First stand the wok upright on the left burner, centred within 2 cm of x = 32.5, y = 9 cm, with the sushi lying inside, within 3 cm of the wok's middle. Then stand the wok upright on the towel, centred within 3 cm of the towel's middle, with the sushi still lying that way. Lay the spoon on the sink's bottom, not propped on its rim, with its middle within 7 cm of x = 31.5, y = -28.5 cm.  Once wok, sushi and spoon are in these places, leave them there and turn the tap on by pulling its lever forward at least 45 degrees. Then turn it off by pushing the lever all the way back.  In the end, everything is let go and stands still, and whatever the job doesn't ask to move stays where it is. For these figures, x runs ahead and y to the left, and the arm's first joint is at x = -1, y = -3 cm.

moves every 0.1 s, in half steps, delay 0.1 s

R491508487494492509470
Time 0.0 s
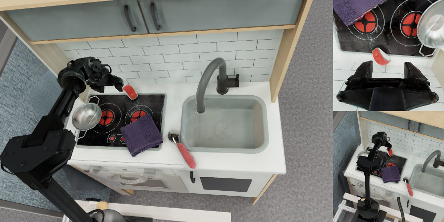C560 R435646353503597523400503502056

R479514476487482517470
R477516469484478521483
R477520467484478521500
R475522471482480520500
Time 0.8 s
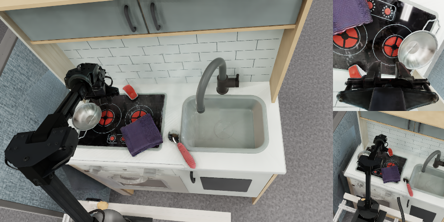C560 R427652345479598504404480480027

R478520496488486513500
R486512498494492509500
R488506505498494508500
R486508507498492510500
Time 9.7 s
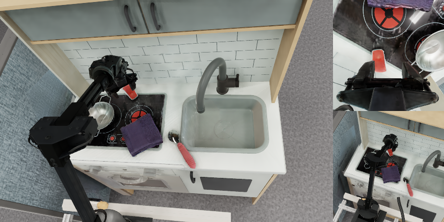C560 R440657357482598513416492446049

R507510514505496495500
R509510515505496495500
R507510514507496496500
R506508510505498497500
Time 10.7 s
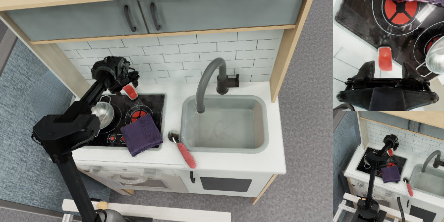C560 R441659360485597517418497443049

hold
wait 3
R498528501
R497554505
R494562500
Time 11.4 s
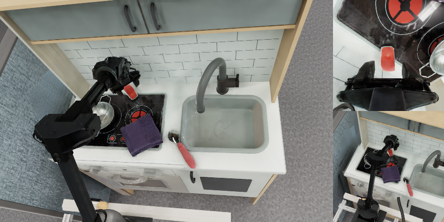C560 R442661362486597520418499443049

R492552498
R492528498498500501460
R494510499498500501460
R496502499500500502465
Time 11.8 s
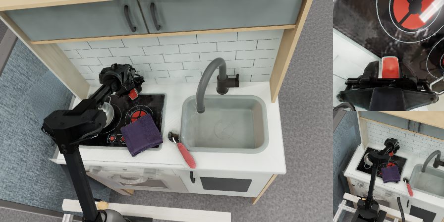C560 R443669362487597519418500443027

R495502497500500502474
R495502497498500501474
R494502499500500502474
R495488495
R496474493
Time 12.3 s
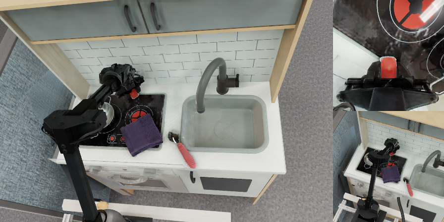C560 R443669363486597519418500443027

R496454493
R495442486
R497438487
R497444487
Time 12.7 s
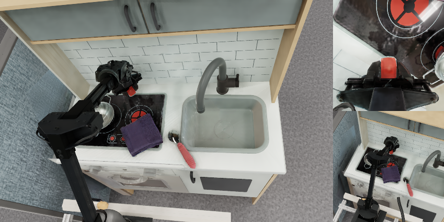C560 R442662361486597520418500442027

R498466491
R500480494
R499492496
R501492496
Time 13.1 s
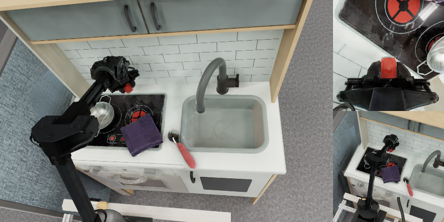C560 R442658361485597521418500442027

R500492494
R499490496
R500494498
hold
hold
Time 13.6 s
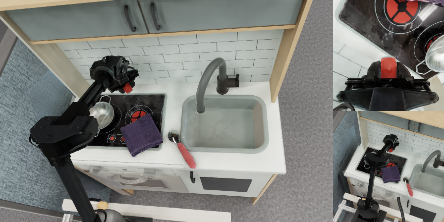C560 R442657360485597520418499443027

hold
R479500484500510500490
R460502469498518500490
R442498460500518498490
R436496461504518499490
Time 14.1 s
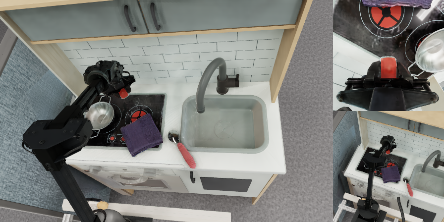C560 R436657354488598518412498453027

R434498460504518501490
R440508462504518499490
R448516468504516499490
R456516472502510500490
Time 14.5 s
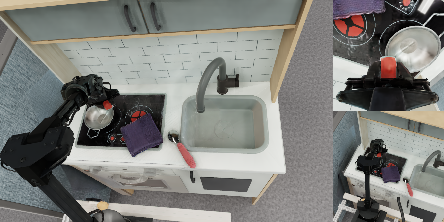C560 R425659346492598521405499468027

R466512481502508500490
R478518490
R488522497
R494522499502502500490
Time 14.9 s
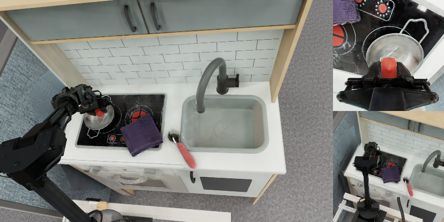C560 R420661344493597522404499472026

R498522500
R496524499
R497526497
R496524499
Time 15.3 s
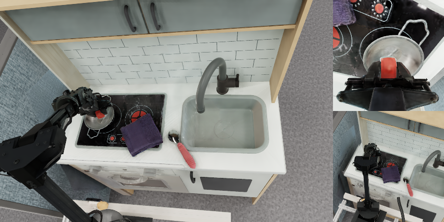C560 R420663343493597523404499473026

R497522497
R500516500
R500512502
R500510502
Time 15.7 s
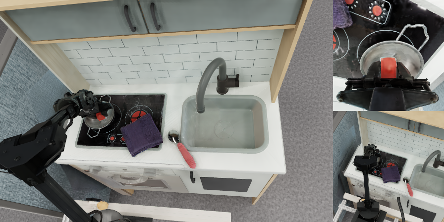C560 R420665343493597523404499473026

R500508502
R500506502
R500508502
R500506500
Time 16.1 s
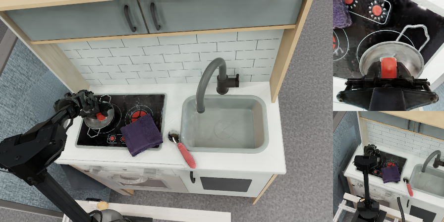C560 R419666343493597523404499473026

hold
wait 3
R500500500500500500516
R500502500500500500516
R500500500500500500514
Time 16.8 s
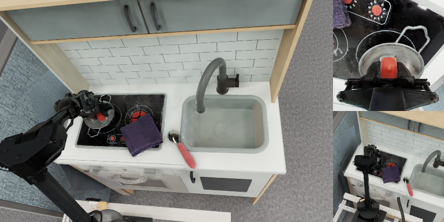C560 R419666343493597523404499473040

hold
hold
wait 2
R499478496
R500456494
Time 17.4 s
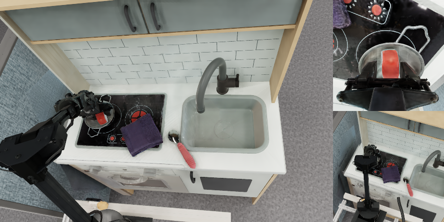C560 R419666343493597523404499473042

R495444486499502489500
R490438483497506481500
R472452474494502474500
R463466468493502471500
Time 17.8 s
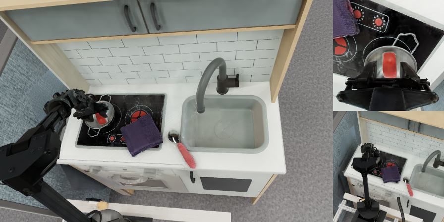C560 R420659338505598517403509477042

R468478481498498485500
R466490495497498487484
R468498502495504480484
R466502506497502481491
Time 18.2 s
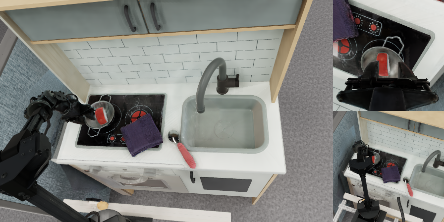C560 R414655336521597513405524479027

R470512503494500484500
R480508507495500488500
R487508511496500491500
R489506512496502491500
